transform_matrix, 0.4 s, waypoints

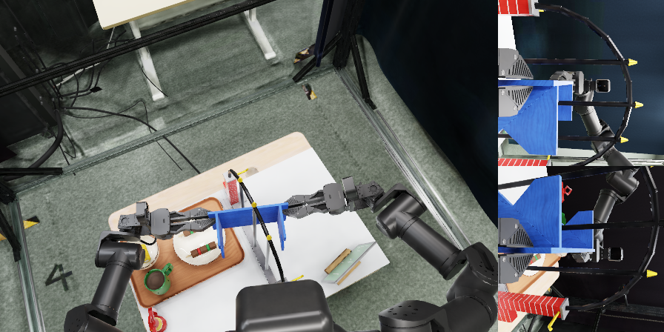R 413 -91 224, -1 97 -26, 100 1 0, 7. L 411 130 225, 1 -100 1, -100 -1 1, 9. Camera 17 39 1359, 44 -3 -90, -11 -99 -2
right matrix: -0.004 1.000 -0.010 0.413 0.261 0.011 0.965 -0.091 0.965 0.001 -0.261 0.224; gripper: 0.007
left matrix: 0.005 -1.000 0.009 0.411 0.014 -0.009 -1.000 0.130 1.000 0.005 0.014 0.225; gripper: 0.009

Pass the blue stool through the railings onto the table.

right matrix: -0.005 1.000 -0.009 0.412 0.258 0.010 0.966 -0.091 0.966 0.002 -0.258 0.225; gripper: 0.000
left matrix: 0.003 -1.000 0.007 0.409 0.005 -0.007 -1.000 0.165 1.000 0.003 0.005 0.224; gripper: 0.029
